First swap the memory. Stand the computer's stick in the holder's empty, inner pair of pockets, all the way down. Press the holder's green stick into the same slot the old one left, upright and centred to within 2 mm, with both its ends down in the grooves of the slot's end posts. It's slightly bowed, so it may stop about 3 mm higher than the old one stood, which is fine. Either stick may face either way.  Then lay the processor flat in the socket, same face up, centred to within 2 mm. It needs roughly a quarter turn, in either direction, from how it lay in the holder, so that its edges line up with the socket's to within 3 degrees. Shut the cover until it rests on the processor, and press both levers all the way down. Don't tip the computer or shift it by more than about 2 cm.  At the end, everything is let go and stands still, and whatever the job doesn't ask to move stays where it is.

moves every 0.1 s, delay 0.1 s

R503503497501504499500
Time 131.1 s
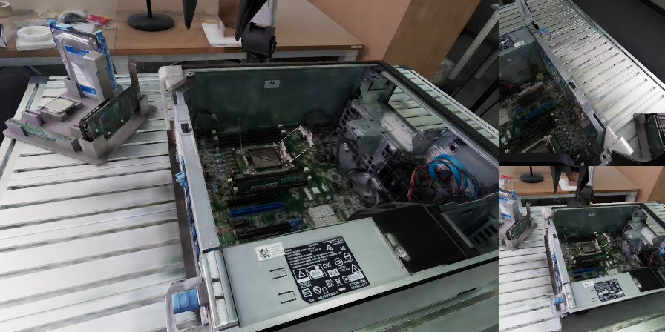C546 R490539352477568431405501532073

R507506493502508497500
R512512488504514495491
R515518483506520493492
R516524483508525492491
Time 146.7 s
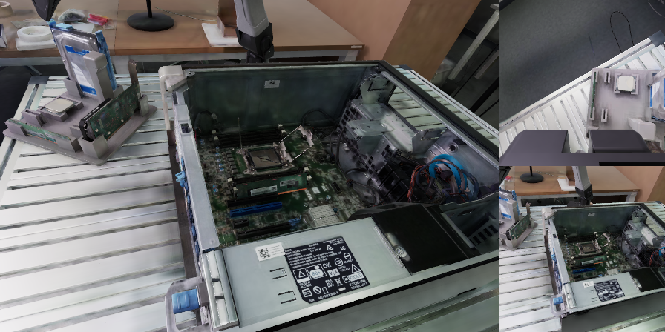C546 R429541353448585489522525594000

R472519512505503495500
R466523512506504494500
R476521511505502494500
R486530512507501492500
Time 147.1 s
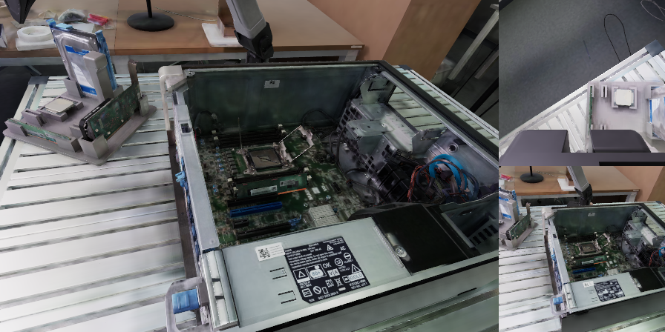C546 R417545355449586494527523593000

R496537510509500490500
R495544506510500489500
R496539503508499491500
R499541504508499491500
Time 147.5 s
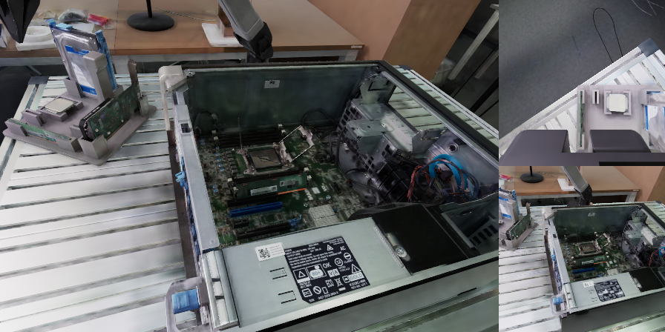C546 R414556357456590500530514594000

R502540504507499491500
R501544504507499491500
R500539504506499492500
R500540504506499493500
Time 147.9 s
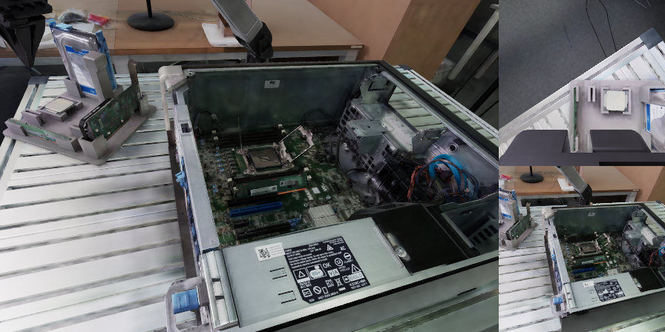C546 R415566357463593504530507595000

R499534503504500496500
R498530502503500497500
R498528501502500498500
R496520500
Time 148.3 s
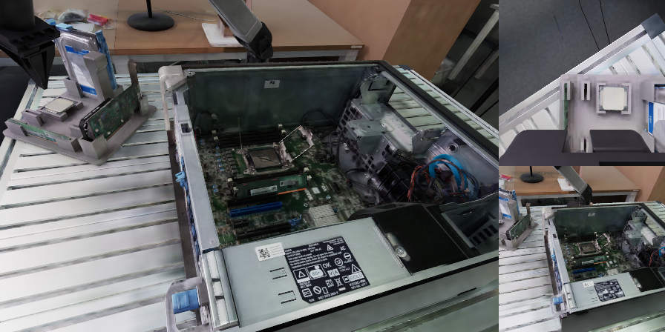C546 R416574358467594507530503595000

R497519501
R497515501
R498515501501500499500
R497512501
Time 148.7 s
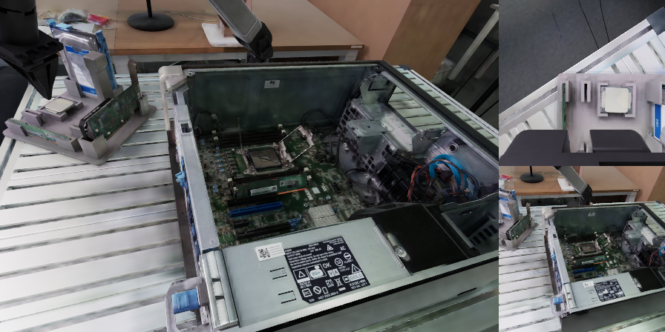C546 R416578358468594508530502595000

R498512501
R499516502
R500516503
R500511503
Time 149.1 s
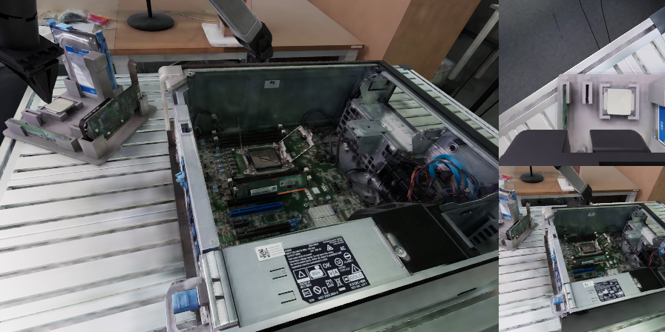C546 R415581357468594508530502595000

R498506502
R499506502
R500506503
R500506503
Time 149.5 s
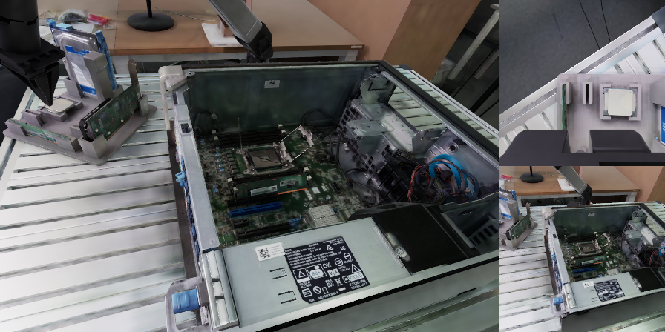C546 R415581357467594507530503595000

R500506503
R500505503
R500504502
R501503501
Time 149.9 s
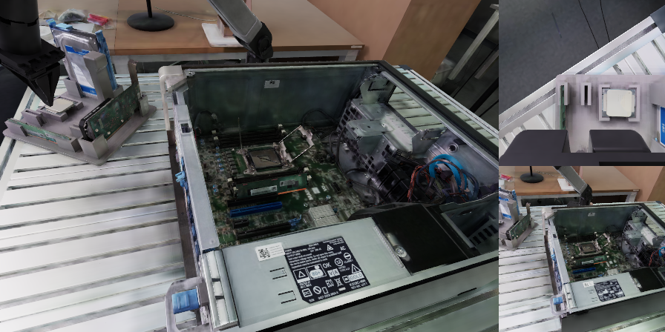C546 R415582358467594508531503595000

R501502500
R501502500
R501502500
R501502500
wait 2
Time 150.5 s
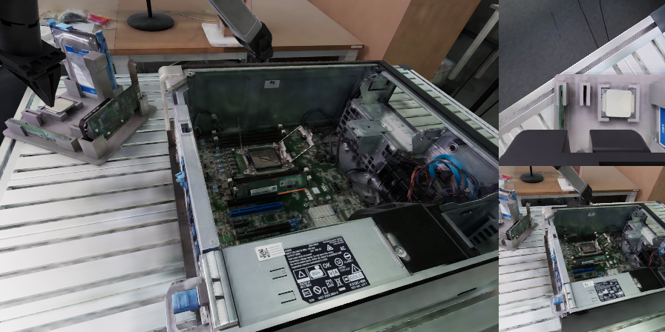C546 R415582358468594508530502595000

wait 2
R500487500499500502500
R500475499497500504500
R499452499495500508500
R499430499492500511500
R499408499489500515500
R498417499490500514500
R500414499489500515500
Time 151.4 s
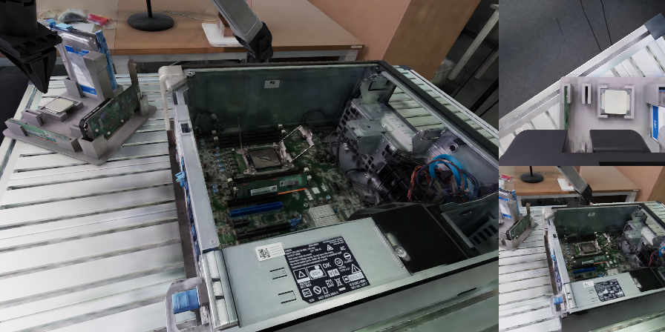C546 R414568357460592502530510595000

R515423498491498512514
R529426496493496511506
R542438493495494509507
R549450490496493507500
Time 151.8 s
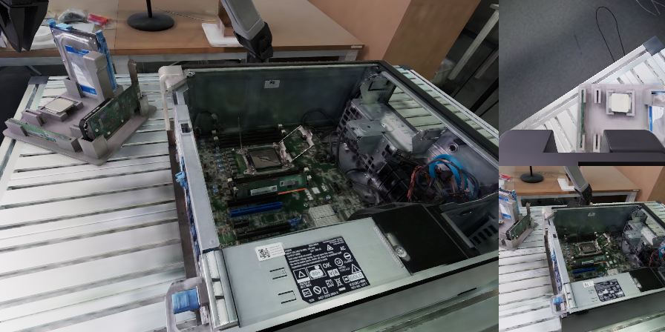C546 R419550355452587494525520595000

R550465492497493505507
R533479497499497503500
R530485497499498503500
R531486494498498503505
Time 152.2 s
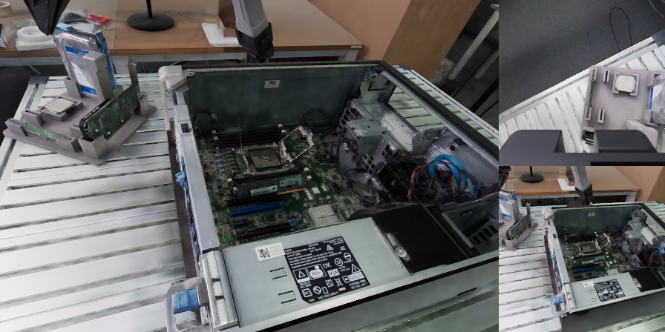C546 R432545351451587489515520597005

R540485494498497503505
R532479493496498504500
R532477492495498505500
R532478493496498504500
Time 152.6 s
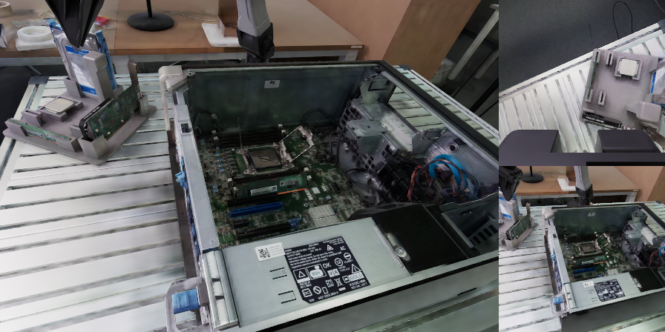C546 R444546347453588488508518598007

R538482493497497503500
R530483495497498503500
R534484496497498503506
R535484497498498502506
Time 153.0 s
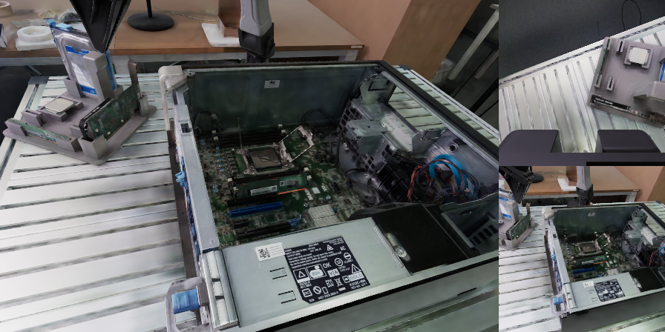C546 R455546343454588485502518598009

R540484496498498502500
R531484498497499502500
R533485499498498502500
R534485500498498502500
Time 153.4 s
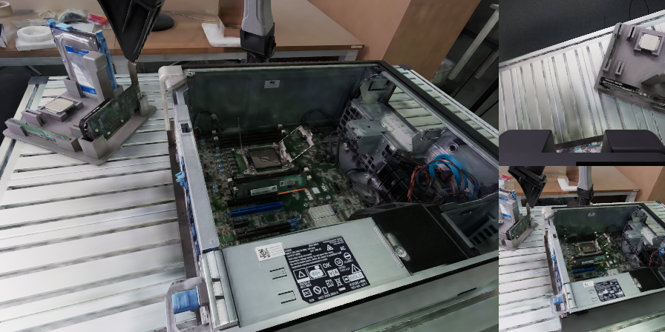C546 R467546339455588482495518598013

R539485498498498502500
R532485501498499502500
R533485500498498501506
R533485501498499501506
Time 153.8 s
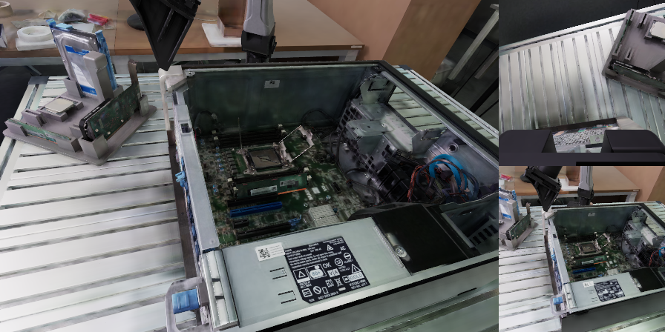C546 R478546336457588480489517598014

R538485499498498502500
R530484499497499502500
R531484497497498501500
R531485495497498501500
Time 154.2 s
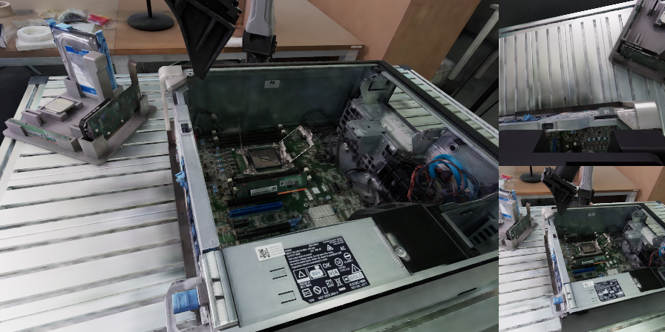C546 R489546334458588479484516597019

R535485492497498501500
R528489494
R530498494500499501505
R529503495502499501505
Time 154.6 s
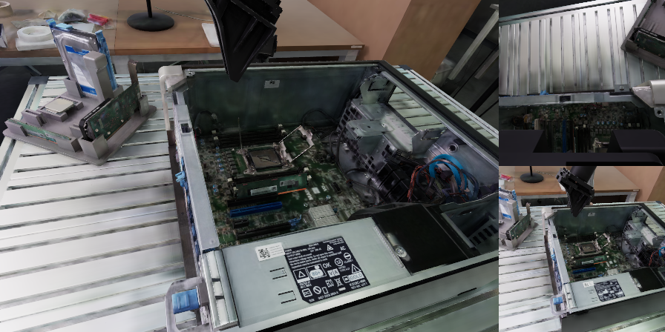C546 R501545331460588475477517596019

R533505492502498501500
R525501493
R522508495502500501500
R517515496503502501500
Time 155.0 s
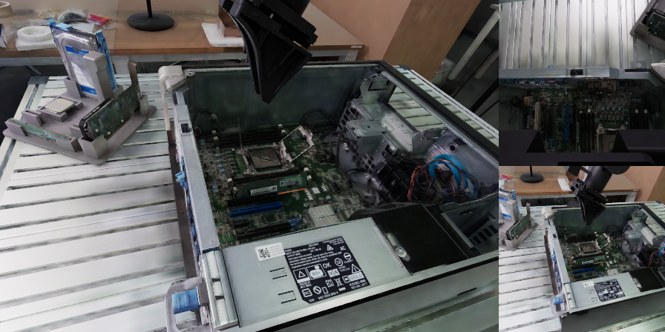C546 R512550329462589477472512595023

R518523494504502501500
R513517496503502501500
R512521497503502501500
R509526498503502501500
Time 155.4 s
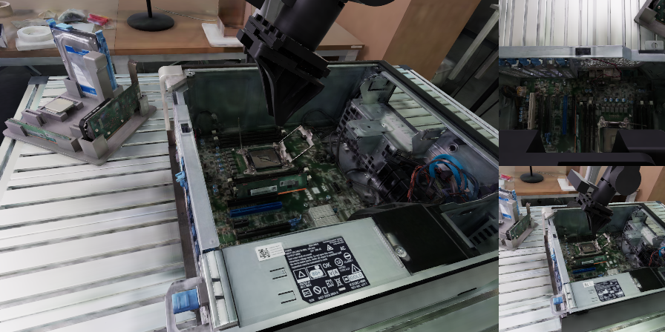C546 R516558328461591483472506596023

R508534497504503501500
R507526495503502501500
R506523494
R504517494497502500500
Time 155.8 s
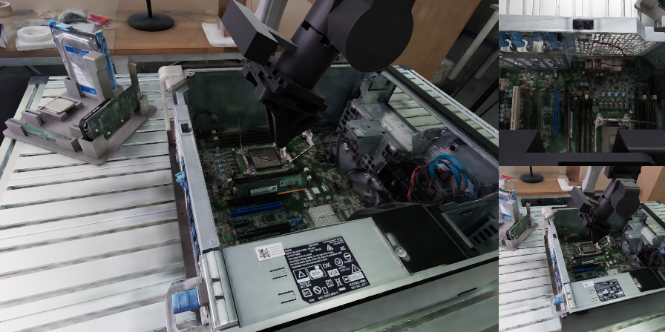C546 R518568328461592490472499596023

R502516495497502500500
R503512493496502500500
R503507491495502500500
R503507493496502500500
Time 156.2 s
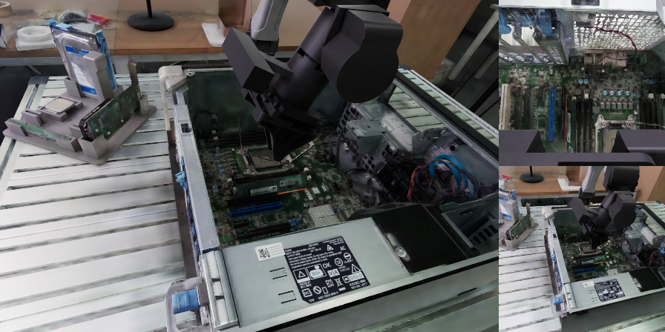C546 R518575328461592491473498596023

R503507495496502500500
R502507496497502500500
R502506496497501500500
R502505495497501500500
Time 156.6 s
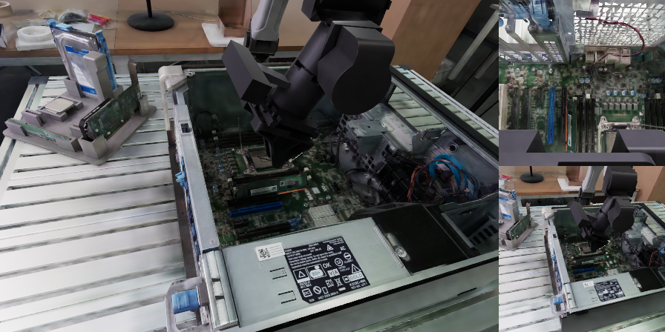C546 R518578328461592491473498596023

R502505495497501500500
R502503496497501500500
R502501496497501500500
R502499496
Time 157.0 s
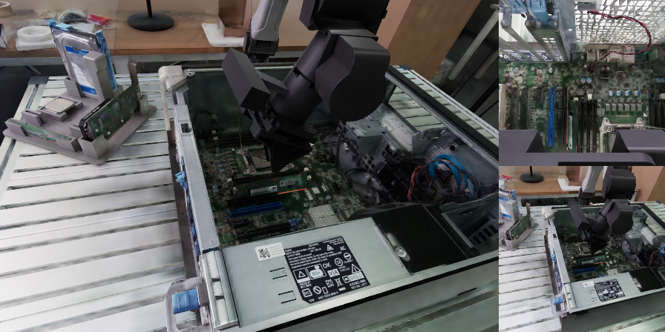C546 R518580328461592491473499596023

R502497496
R502497497
R502497498
R502497498
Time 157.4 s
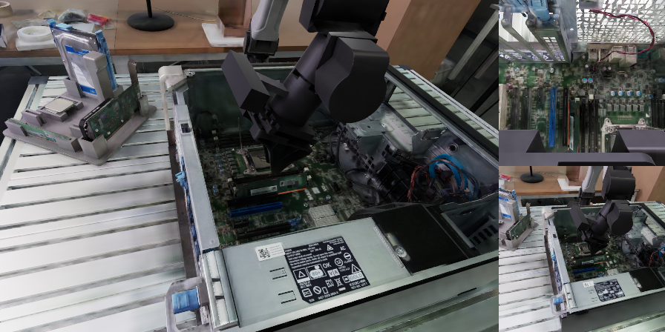C546 R518580327461592490473499596023

R501497499
R500497499
R499497500
R499497500
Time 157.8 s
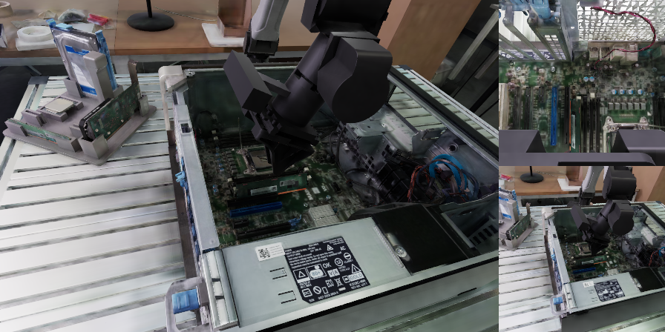C546 R519580327461592489474500597023

R499497500
R499497500
R499497500
R499497500
R500497500
R500497500
R500497500
R500497500
R500498500
R500498500
R500498500
R500498500
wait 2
